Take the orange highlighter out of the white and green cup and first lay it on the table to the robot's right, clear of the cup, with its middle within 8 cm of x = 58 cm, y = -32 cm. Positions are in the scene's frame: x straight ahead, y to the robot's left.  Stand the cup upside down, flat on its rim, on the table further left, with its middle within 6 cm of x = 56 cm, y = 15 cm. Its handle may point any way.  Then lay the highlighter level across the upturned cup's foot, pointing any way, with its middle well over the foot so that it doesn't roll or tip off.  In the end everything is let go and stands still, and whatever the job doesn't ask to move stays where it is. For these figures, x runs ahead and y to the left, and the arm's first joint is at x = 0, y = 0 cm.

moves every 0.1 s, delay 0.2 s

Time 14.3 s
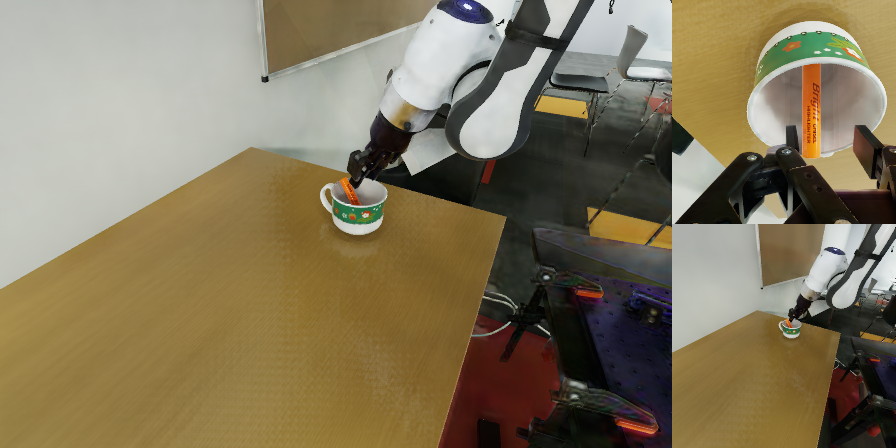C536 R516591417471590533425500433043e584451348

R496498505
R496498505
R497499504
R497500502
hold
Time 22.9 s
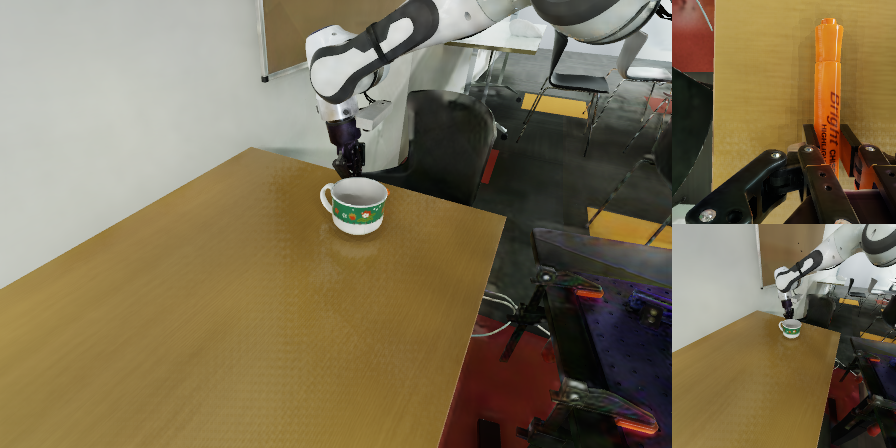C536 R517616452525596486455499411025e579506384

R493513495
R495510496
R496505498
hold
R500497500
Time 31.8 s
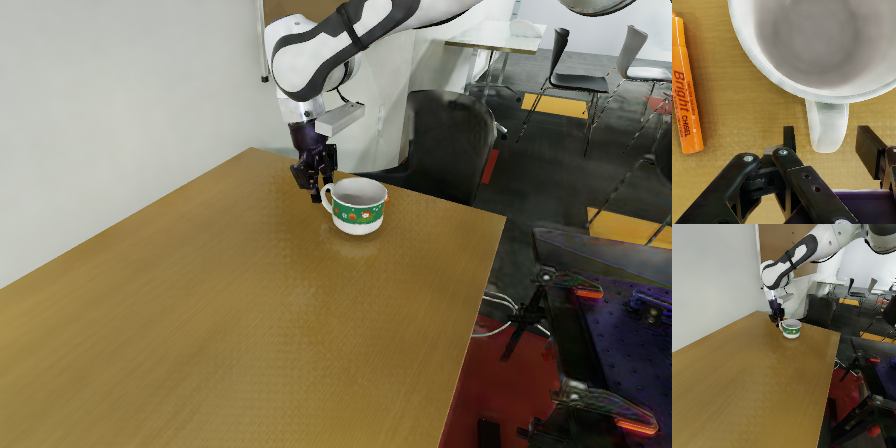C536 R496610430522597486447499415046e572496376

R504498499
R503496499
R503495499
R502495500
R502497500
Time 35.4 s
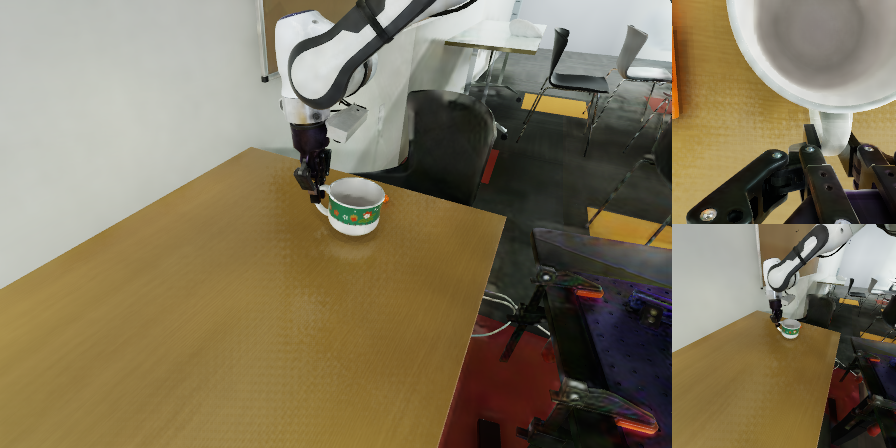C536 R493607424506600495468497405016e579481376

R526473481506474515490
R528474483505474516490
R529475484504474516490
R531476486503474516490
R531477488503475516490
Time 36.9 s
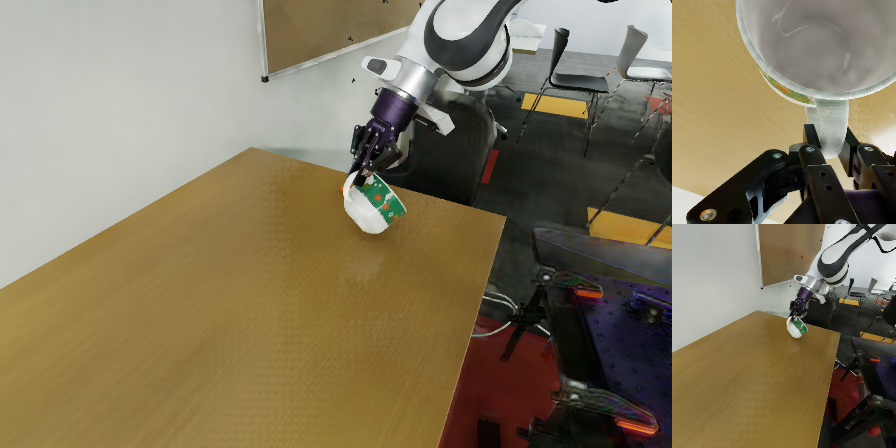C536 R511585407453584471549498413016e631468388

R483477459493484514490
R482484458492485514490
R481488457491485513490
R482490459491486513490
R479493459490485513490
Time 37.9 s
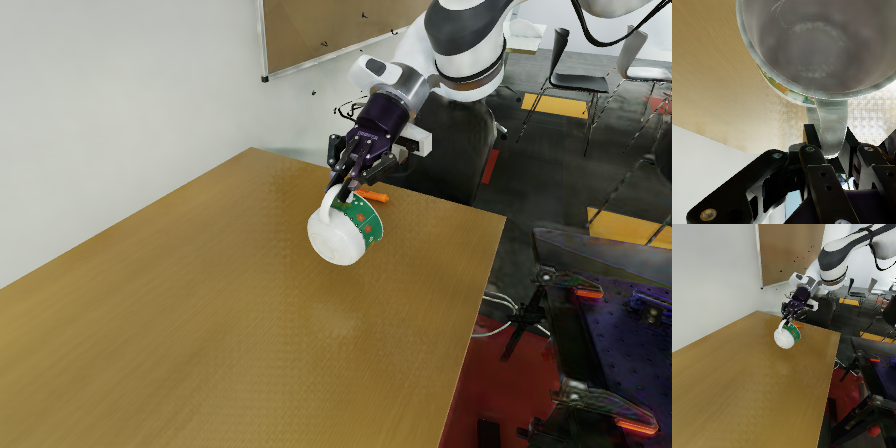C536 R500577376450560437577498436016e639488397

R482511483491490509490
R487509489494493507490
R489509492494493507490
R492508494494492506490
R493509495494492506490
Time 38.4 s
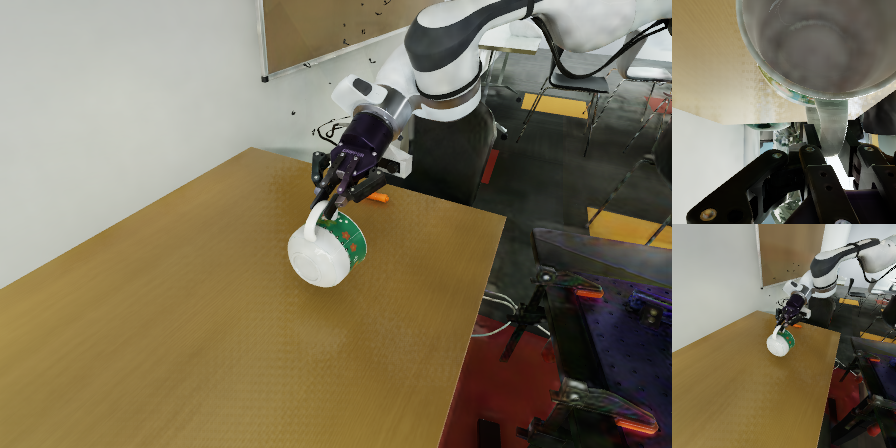C536 R495580369452548427583498444016e635501401

R493510495494492506490
R493509494495493505490
R494509496494493506490
R496508498493492506490
R497507499494493505490
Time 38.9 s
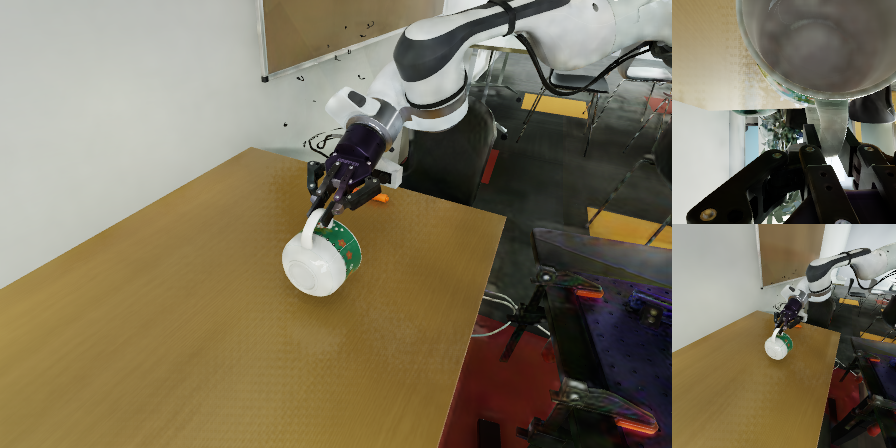C536 R495582368455542421586498450016e633507402

R497505499496495504490e485504500
R496503498497496504490e487499500
R497501496499497503490
R498501496500497502490
R499501496500497502490
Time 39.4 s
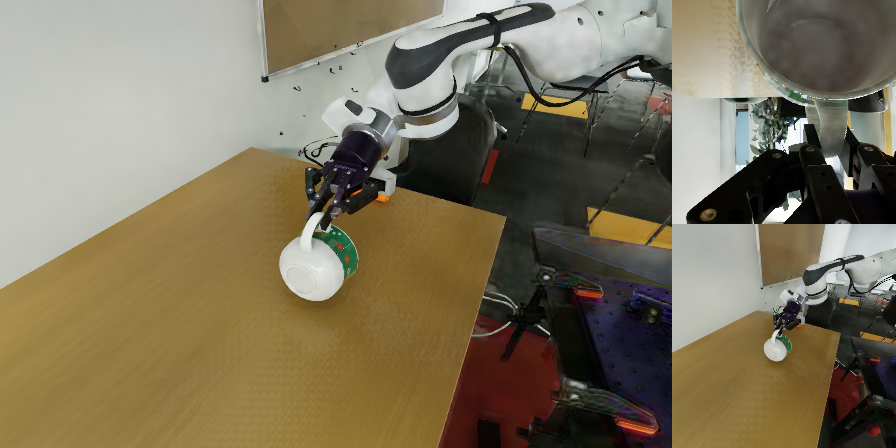C536 R494583369456537418588498453016e631512402

R501502497500497501490
R502502499
R502502501
R503501501
R503500501
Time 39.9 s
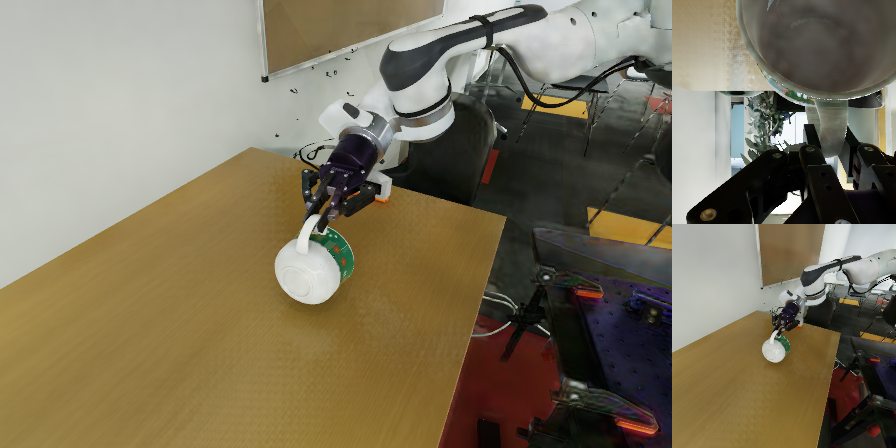C536 R493584368458535416589500455016e629511402

R503500500
R502500499
R501500498
R501501498
R500500498
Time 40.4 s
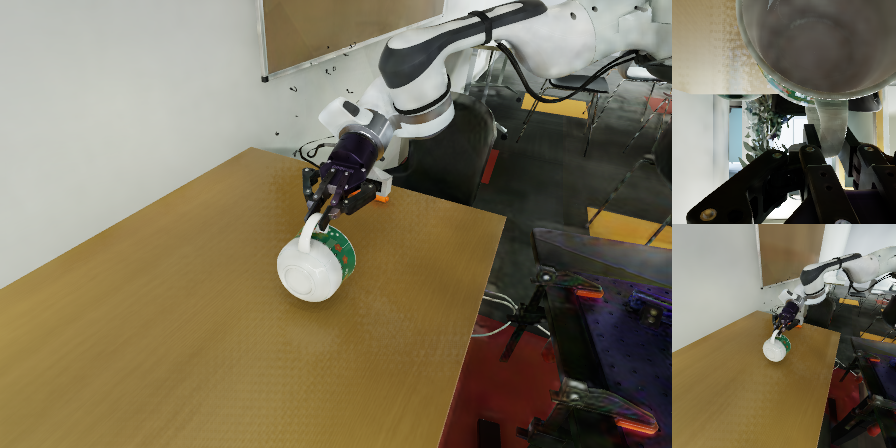C536 R494584369458536417589500455016e629510402

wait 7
R499500498503501499490
R498501496506501497490
R496503493510501495490
R495504493514501493490
R495506493516500491490
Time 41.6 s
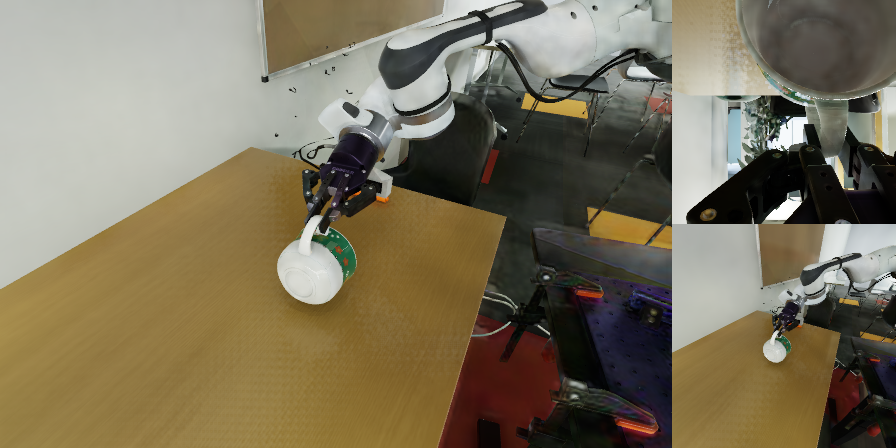C536 R494584367459538417590500455016e628508402

R495507494517500491490
R497508497514501492490
R498510500511501494490
R500510503508501496490
R501510505506502497490
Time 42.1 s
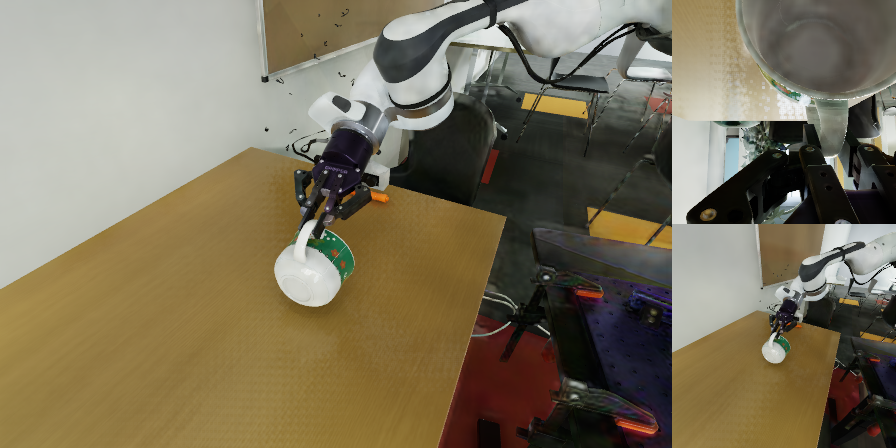C536 R492584363463551422590500457016e624500401

R500508506504502497490
R499507506504502498490
R498505506504502498540
R497505505504502498540
R498503504503502498540
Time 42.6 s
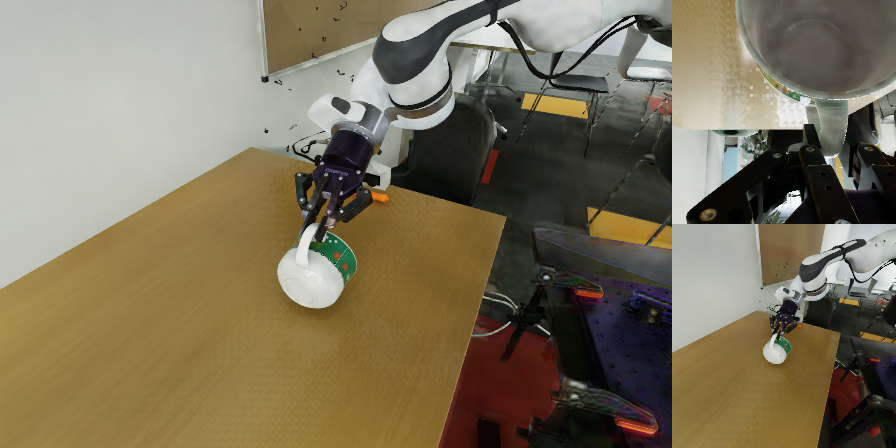C536 R493585363463552423590500456017e624498400

R499503502503501499531
R500503501502500499522
R500503500501500500514
R500502500500500500505
hold
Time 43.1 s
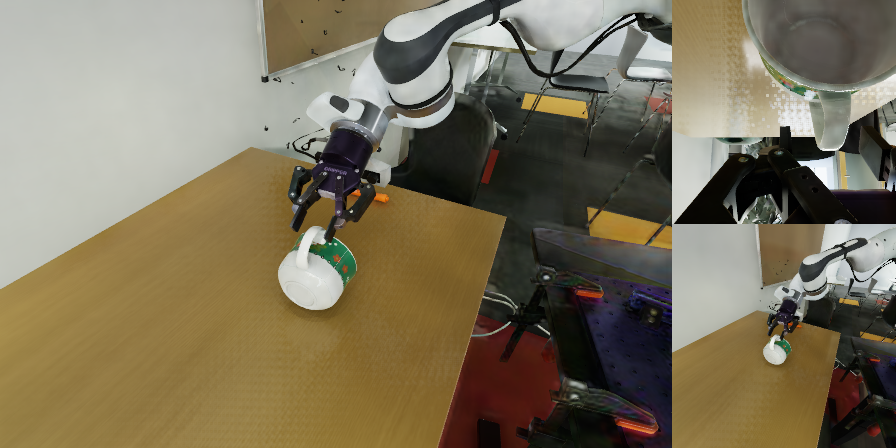C536 R492586364463555425589500455056e623497400

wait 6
R500502500505500498500
R499503500509500495500
R500503499516500492500
R501502499521500489500
R503502500525499487500
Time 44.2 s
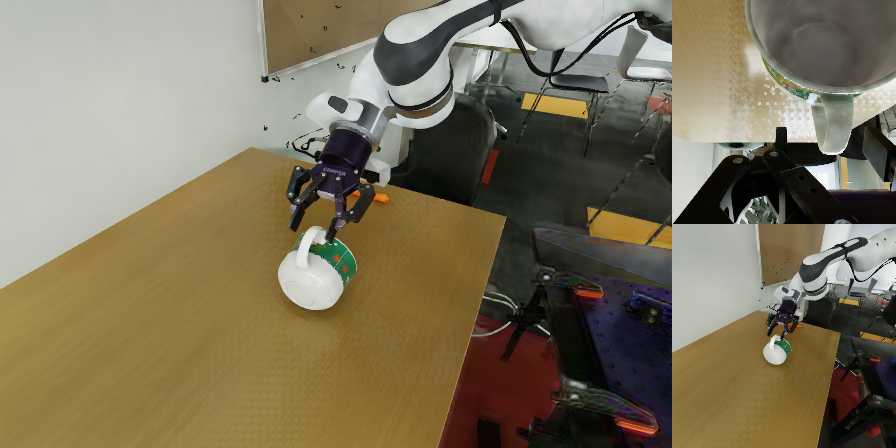C536 R491587364463559428589500454056e621494399

R505502502527499485500
R507502504528499485500
R507503506528500485500
R508503507528500486500
R508502508528501486500
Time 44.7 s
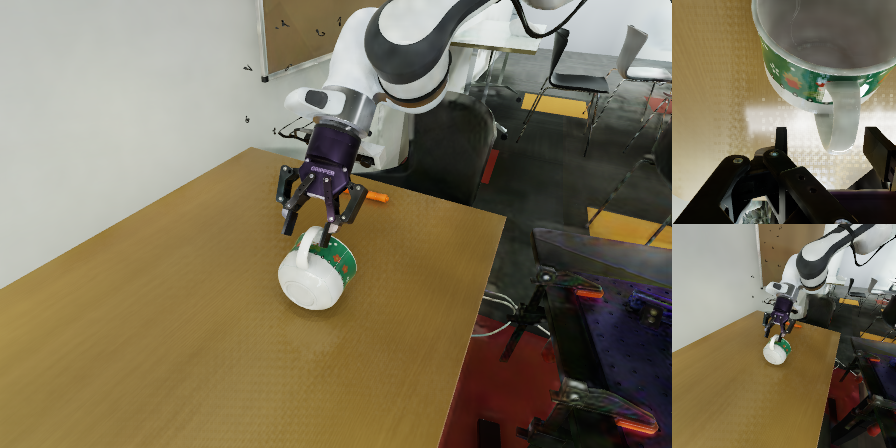C536 R490588362474581448590500456056e611478391

R508502508528501486500e463448445
R507501508527501487500
R506500508527501487500
R506499507527501487500
R506499507526501487500
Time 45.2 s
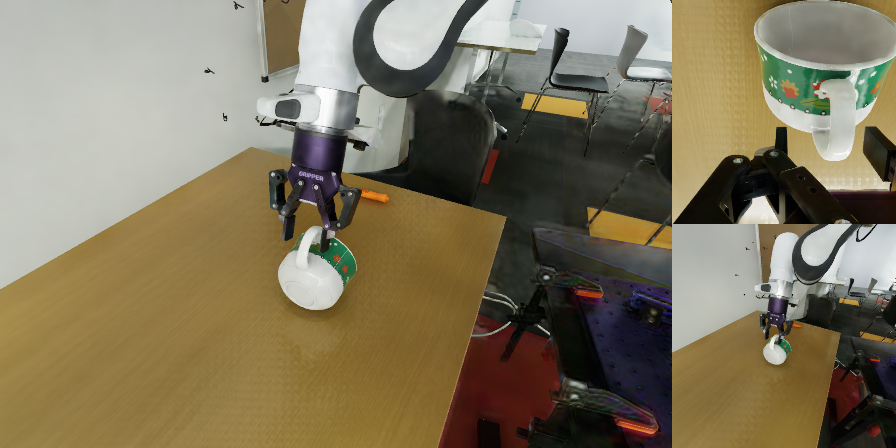C536 R490590362489597477590500456056e597463375

R507499506526501486500
R506499507525501486500
R505500507525502486500
R504501507525502486500
R504502507525502486500
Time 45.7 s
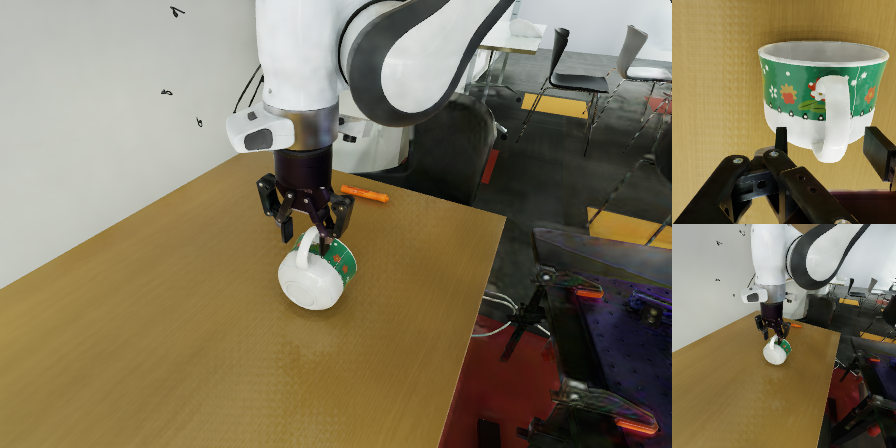C536 R491589362502600509590502456056e587456359

R503502506524502485500
R503503505524502485500
R501505504524502486500
R500508503523502486500
R500511503523502486500
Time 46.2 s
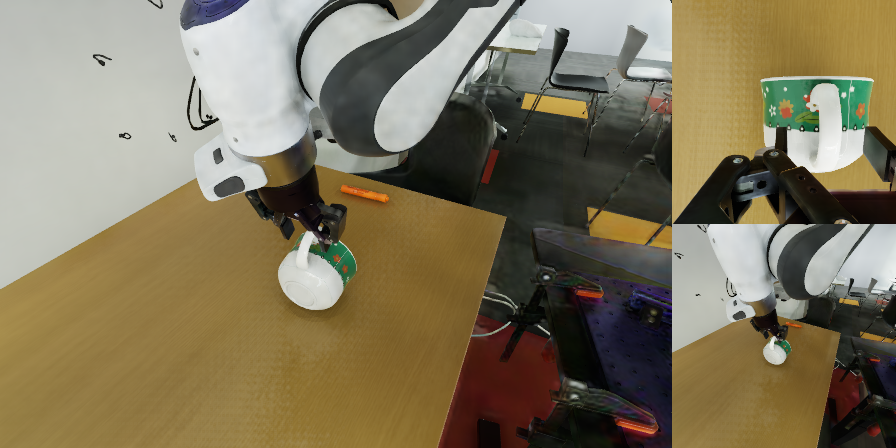C536 R492587363517590540590502457056e577457348

R500512503522503485500
R500513503520503486500
R500513502519503487500e464537477
R500513503515503489500e470534480
R501511503513502490500
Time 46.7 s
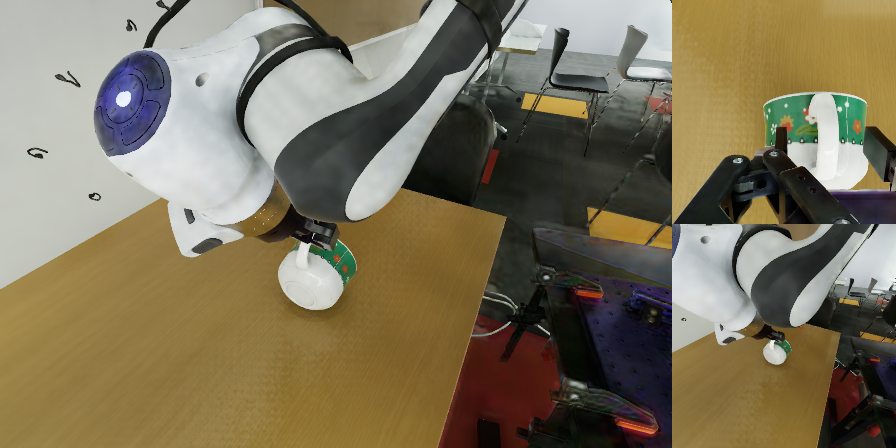C536 R492586363528573562590502457056e568463339

R502511503509502493500
R503511503505502494500
R504511503503503495500
R505510504502503496500
R506511503502502496500
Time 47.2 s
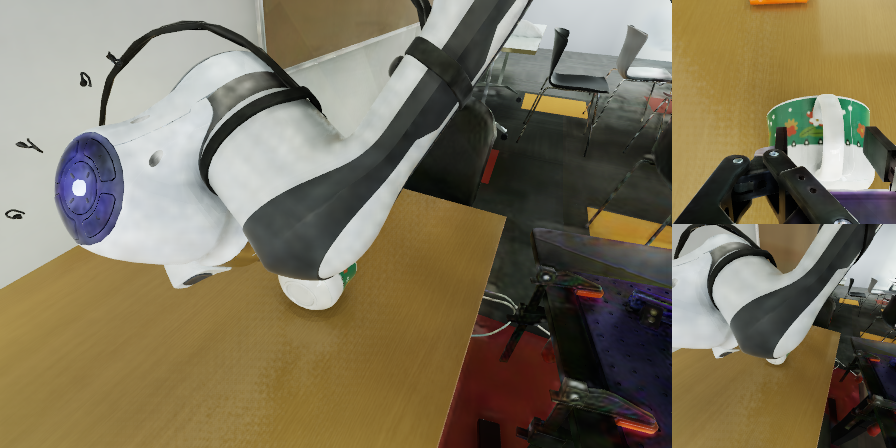C536 R490586363532565569590502457056e563469334

R506511502501502496500
R505511500501502496500
R503508500501501497500
R500504499
hold
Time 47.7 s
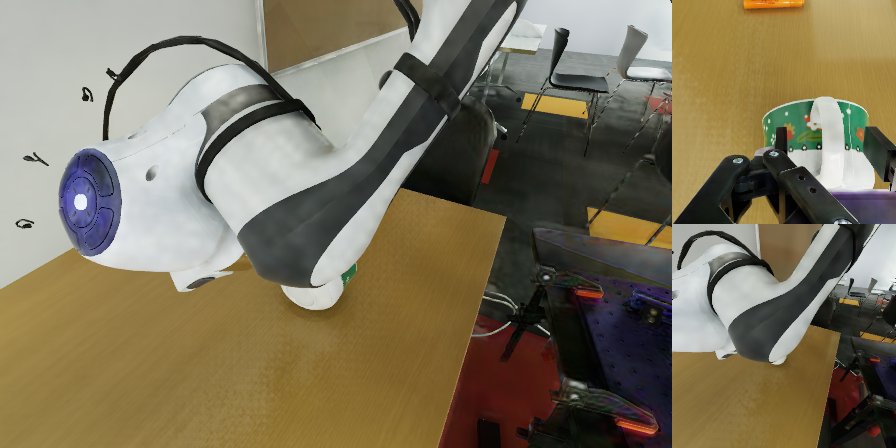C536 R492589364535563570589500455056e561471335

R499498500
R500497500
R501498501
R502498500
R502498500
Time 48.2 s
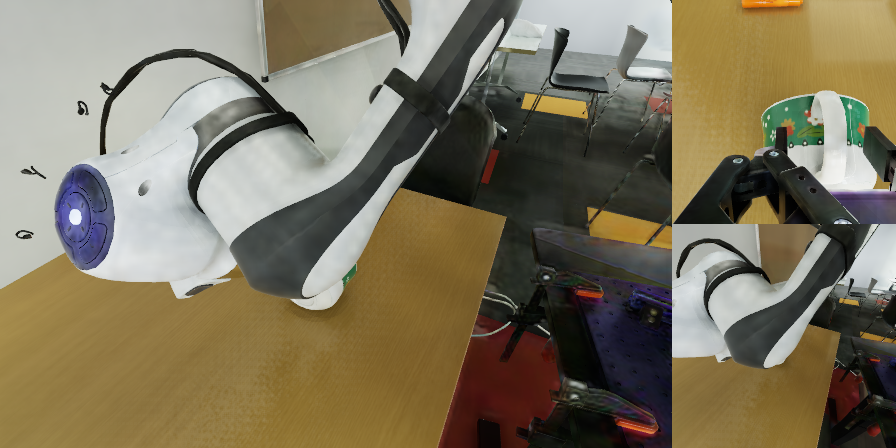C536 R491589364536562570589500455056e560473334

R502498500
R502498500
R502498500
R502498500
R502498500499500500460
R502498500499500500460
R502498500499500500460
R502499500499500500460
R503500500499500500465
R502501500499500500474
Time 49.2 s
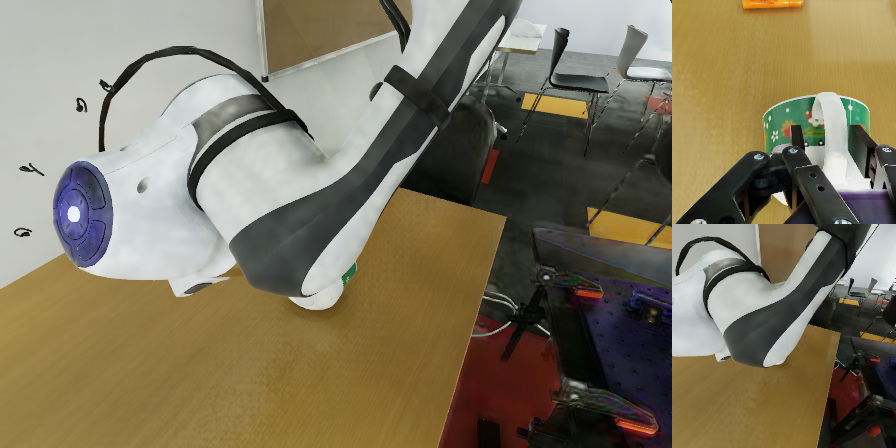C536 R491588364535562570589500455022e560472334

R502502500499500500483
R501502500499500500484
R501502500499500500484
R501502500499500500484
hold
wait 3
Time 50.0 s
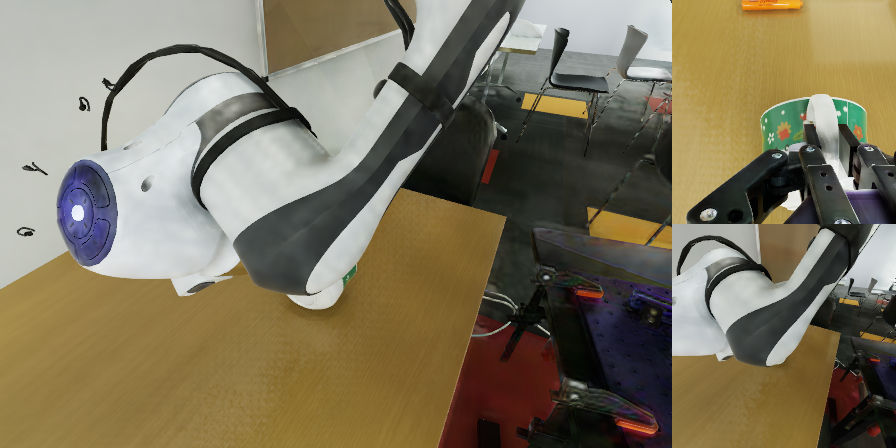C536 R492588364535562570589500455016e561471335

R498492496495500502490
R497482493491501504490
R491467478486501507490
R486452464483501509490
R482451457484500509490
R481456454487500508490
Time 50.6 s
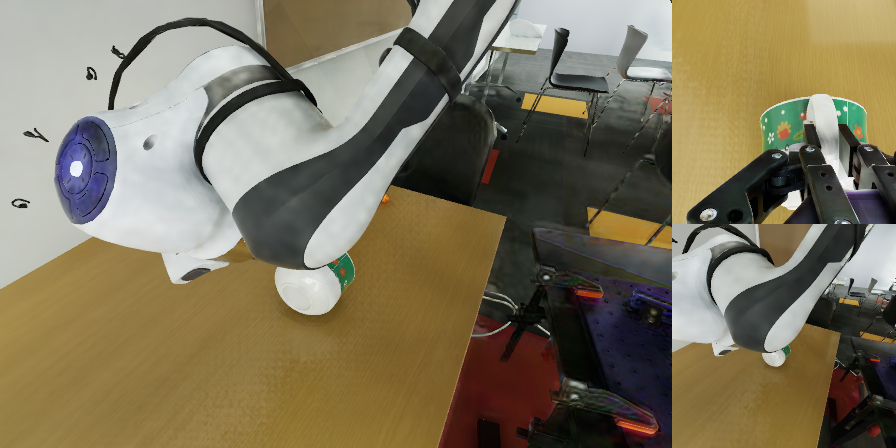C536 R490583358532574559588499453016e565466336

R482466454489499507490
R488480468492499505490
R487488468492500504490
R485491467492500504490
R481491461490501505490
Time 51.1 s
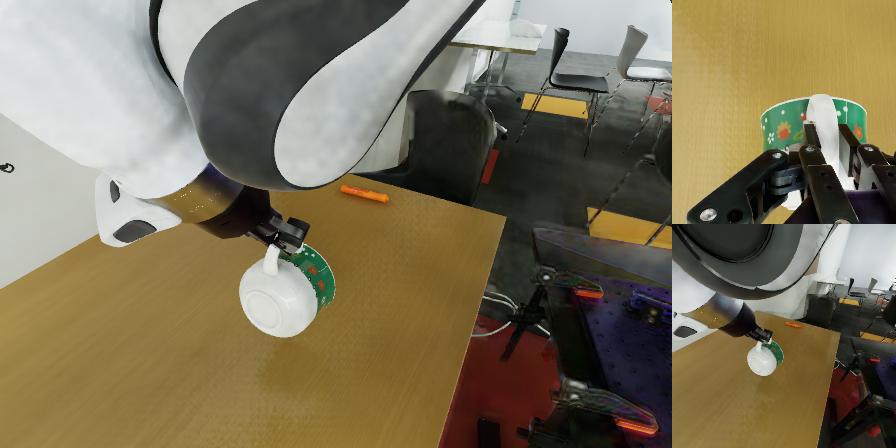C536 R484575342526584548588500453016e569460335

R482490469493501504490
R479490467492501505490
R477492464491502506490
R474495458490502507490
R477495467492502505490
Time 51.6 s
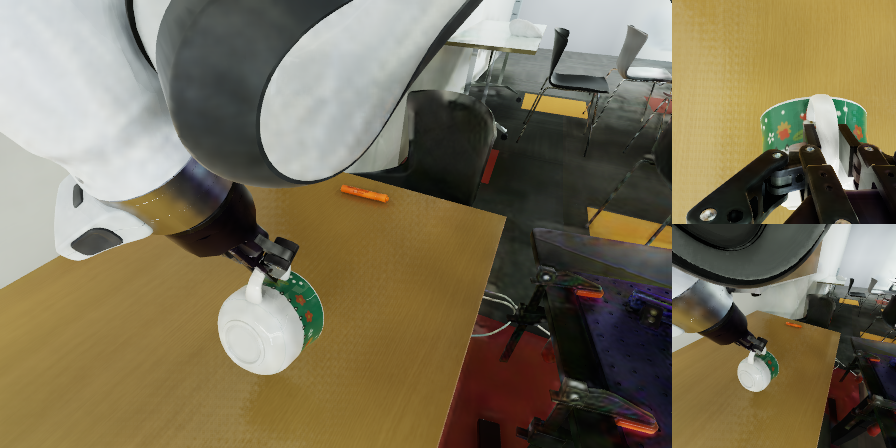C536 R481574331522589540589499454016e569460334

R477500465492503505490
R475506462490504506490e489511494
R472511456488504507490e487514495
R475509465491504505490
R477515467489504507490
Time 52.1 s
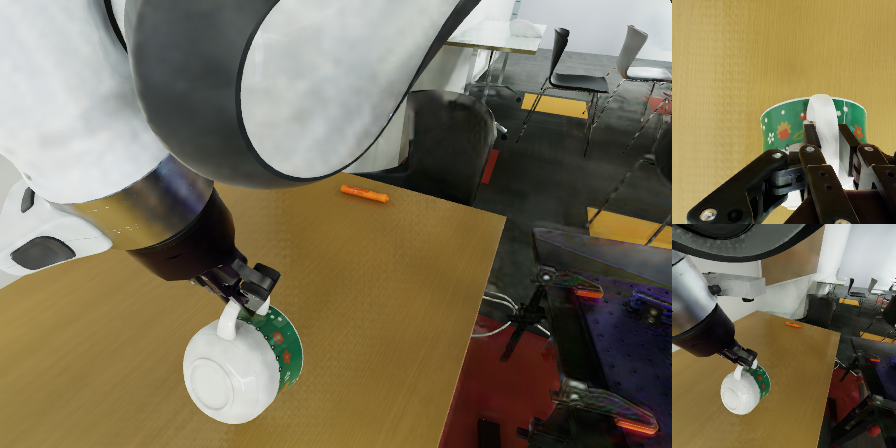C536 R476576318515595528589499454016e569460334

R477521466485504509490
R479519471486504508490
R493518491483505509490
R504514509481505510490
R513511525480504511490
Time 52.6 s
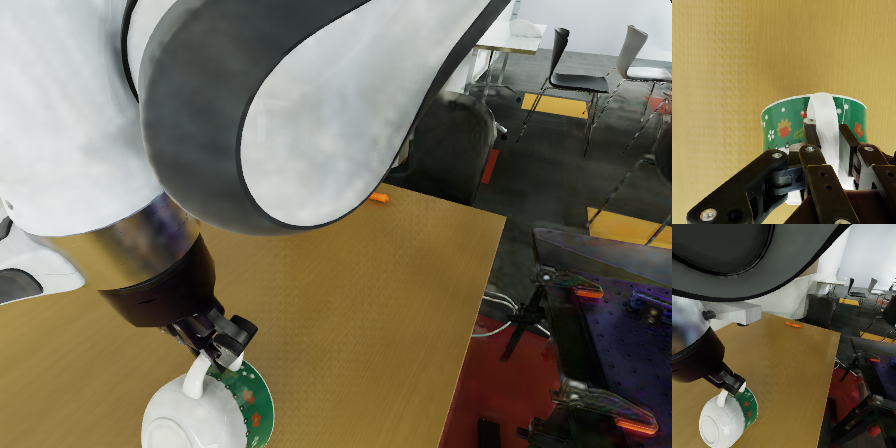C536 R471584308507599513588500453016e569462338

R520507537481503511490
R523502537484502510490
R526504534485501510490
R526506530485501510490
R523506526486500509490
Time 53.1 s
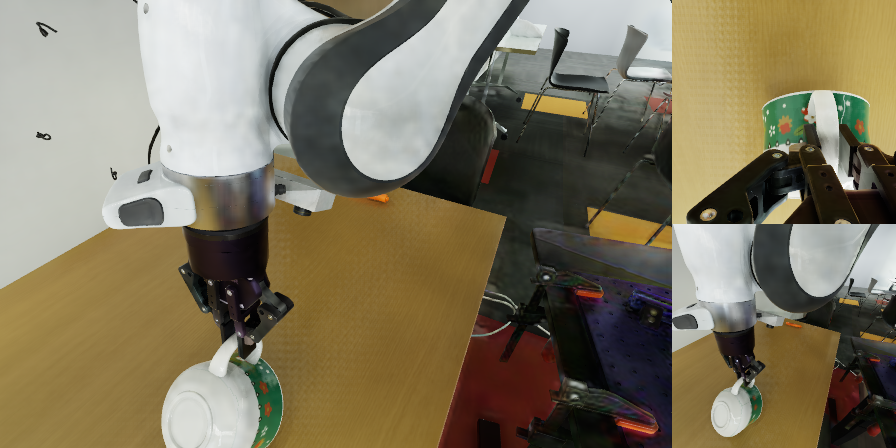C536 R477590321493599488585499448016e577461353

R521510526484500511490
R519514525482501512490
R510512516484500510490
R507516513481501512490
R503518510480501513490e526547557
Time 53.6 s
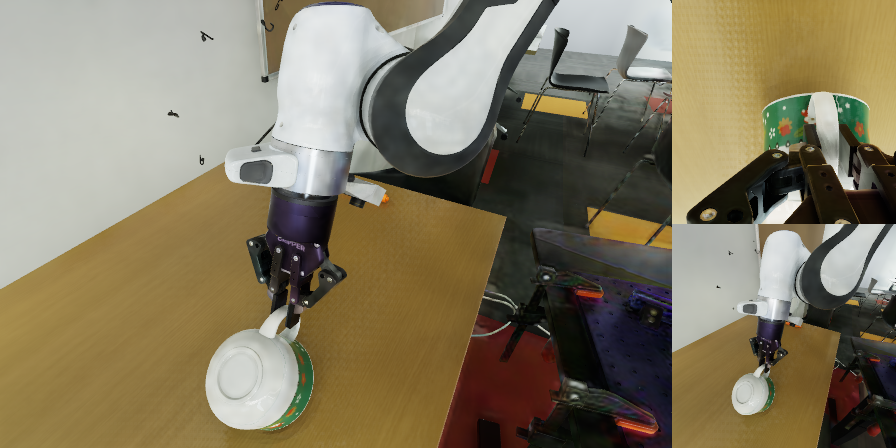C536 R488595333482594471584500446016e588462368

R498514505483501511490e522544548
R496515504483501511490
R494513502484500511490
R492512501485500511490
R490508500488500509490
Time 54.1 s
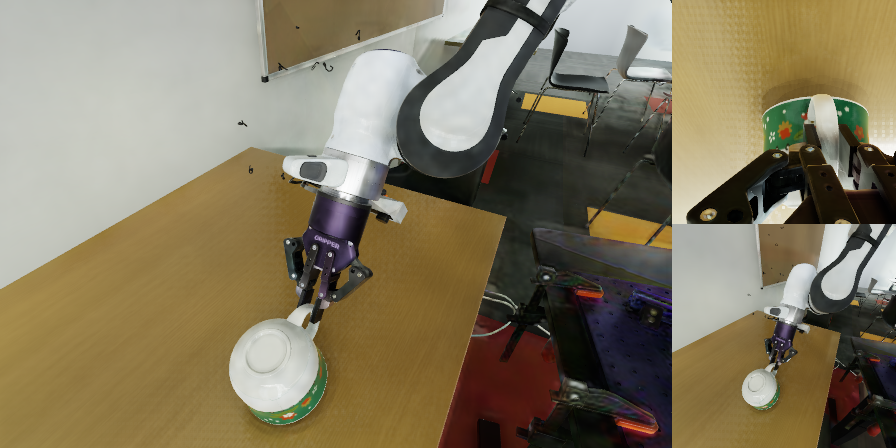C536 R493602339471585456583499444016e598474384

R489507499489500508490
R488505499491500508490
R487505499492500508490
R487505500492500507490
R486503500494500506490
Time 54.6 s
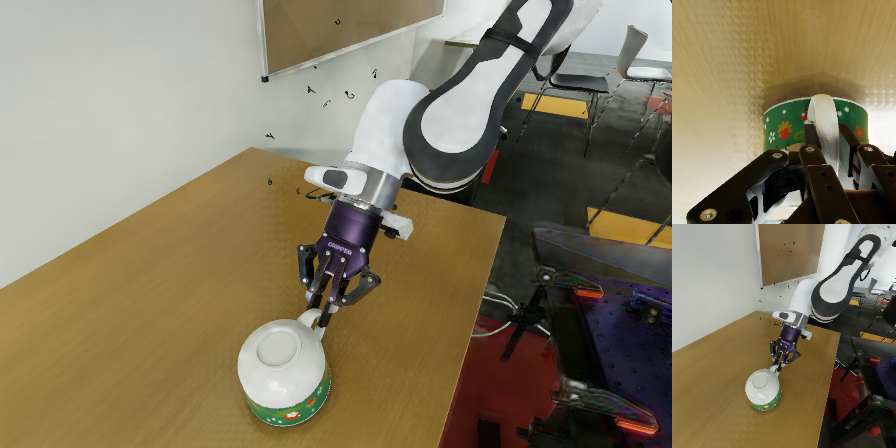C536 R495607340465577447582498443016e605485393

R486504500494500506490
R486505501494500506490
R485504501495499505490
R485503500496499505490
R485501500497499504490
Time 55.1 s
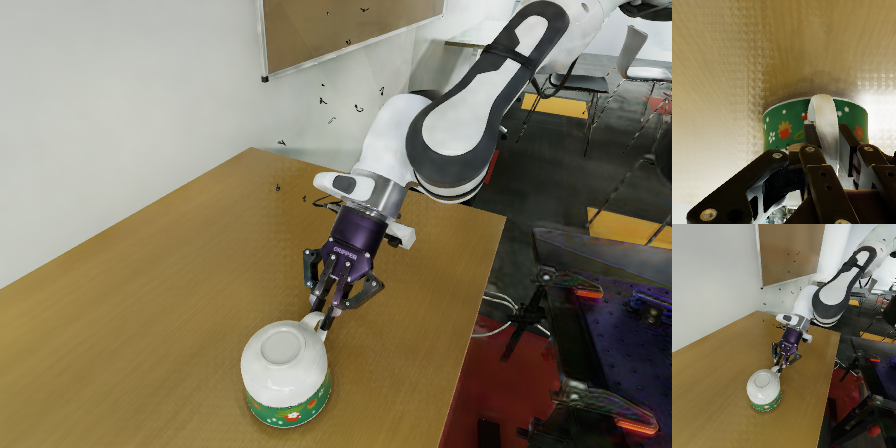C536 R496609340461572443582499443016e609492396

R485500500498499503490
R485500501
R486499501499499502526
R487500501499499502526
R491501500499499501526
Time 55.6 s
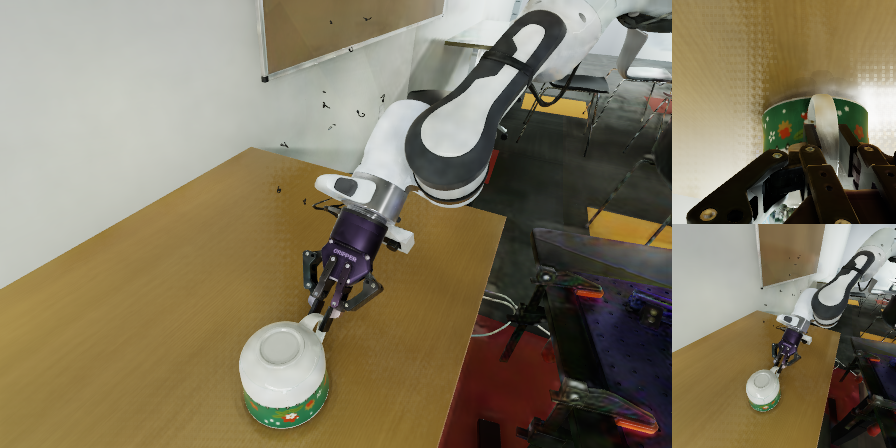C536 R495609340460571442582500443016e610495397

R497503500500499500518
R501504500500499499509
R503503500
R503503500
R503502501
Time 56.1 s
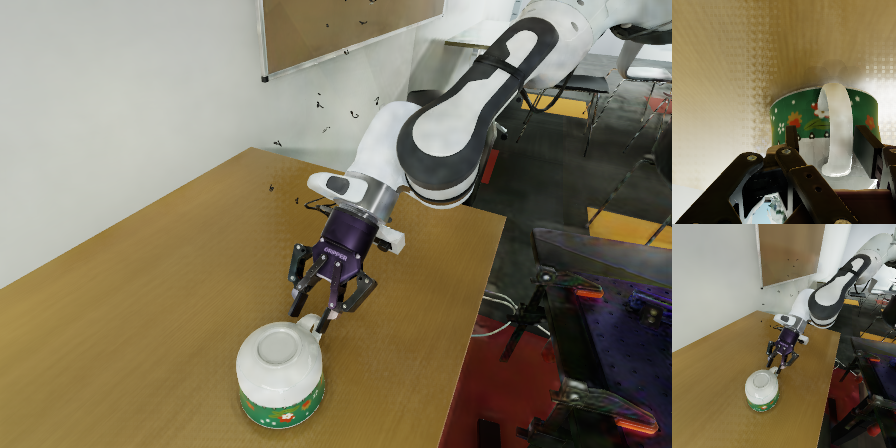C536 R492608340459569440582500443043e610498398

R503502501
R503502501
R503501501
R503501501
R502501501
R502501501
R502501501
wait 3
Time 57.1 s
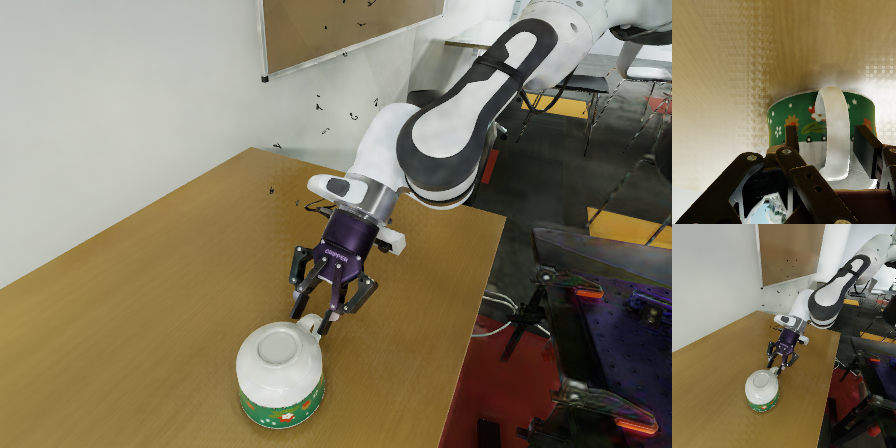C536 R492609340459569440582500443043e610498398

hold
hold
hold
hold
hold
hold
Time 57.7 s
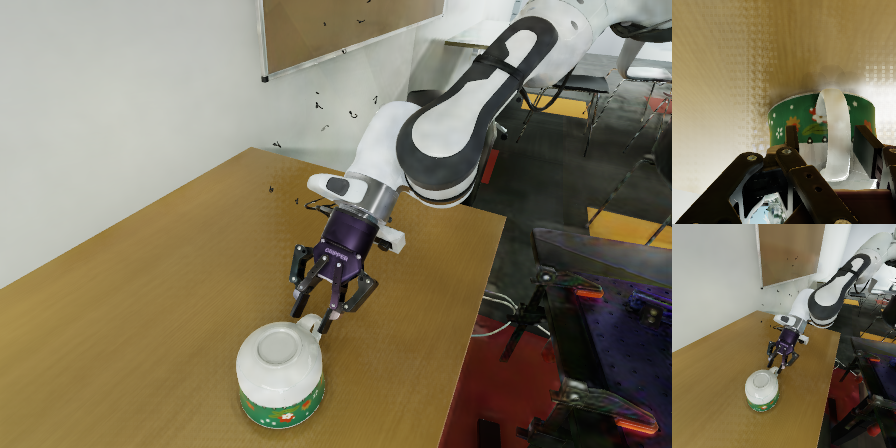C536 R492609341460570441583500444043e611496398

R507489510
R513479521
R517474534502506498500
R520471542503510497500
R521473544504513495500
R516479529503511495500
R512481529503513495500
R509483532503516494500
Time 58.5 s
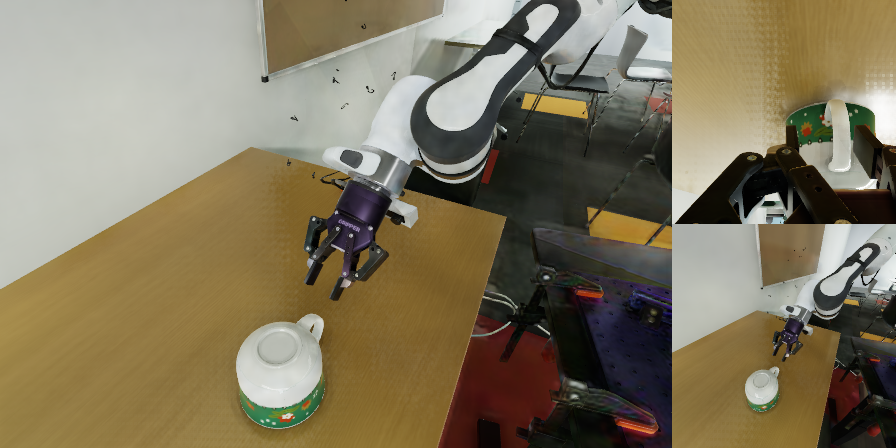C536 R498603356457575449578501437043e617488397

R508484535504517494500
R511487542505519493500
R514491546505521492500
R513494541505519493500
R513496541505520492500
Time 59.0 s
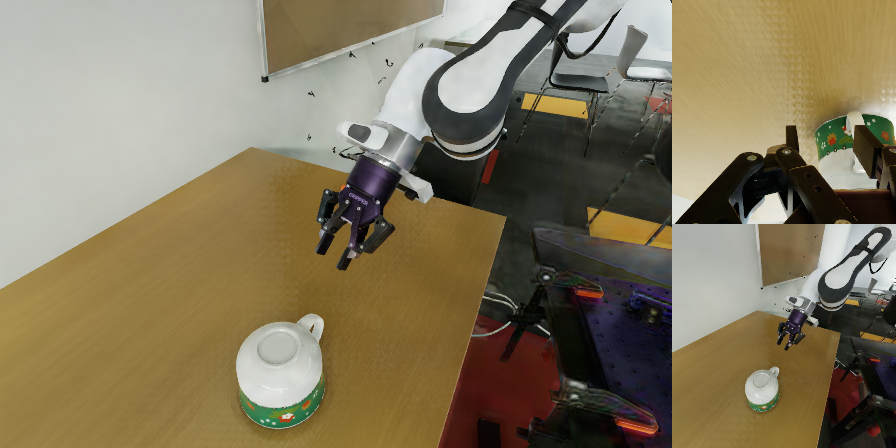C536 R501599369455580461565501424043e618477392

R512498542505521491500
R509498534504518492500
R508499536504519491500
R508500540504521490500
R506500534503519492500
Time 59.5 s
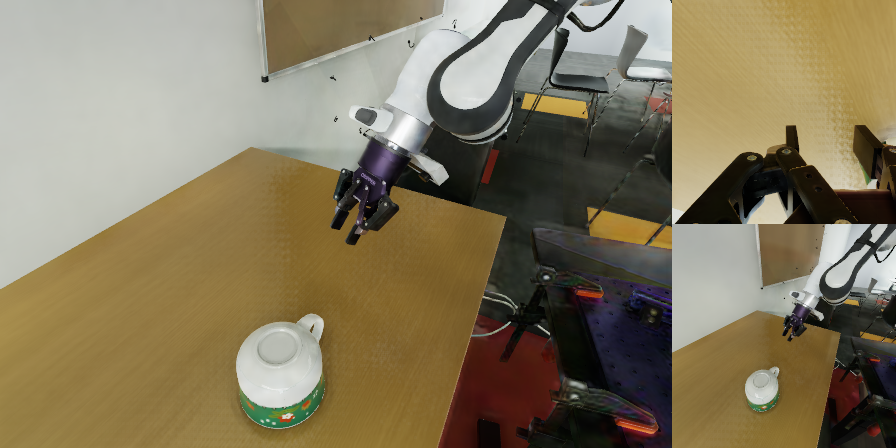C536 R506599384457587476549501413043e615467386

R505501538503520491500
R506502540502521490500
R504503534501518492500
R505504535500519491500
R507507537499520490500
